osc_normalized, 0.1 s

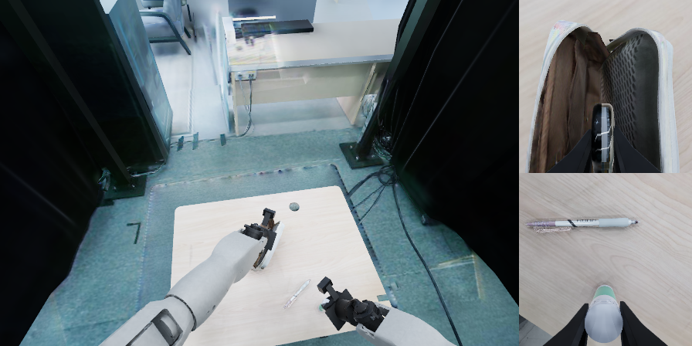R 351 -171 86, 35 31 -88, 66 -75 0, 24. L 592 30 89, 42 -24 -88, -40 -91 6, 16. Base. Camera 159 61 1036, 62 0 -78, 0 -100 1

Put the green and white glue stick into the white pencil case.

[0.000, 0.000, 0.000, 0.000, 0.000, 0.000, 0.59, -0.004, 0.004, -0.001, 0.001, 0.006, 0.003, 0.74, 0.000, 0.000, 0.000]
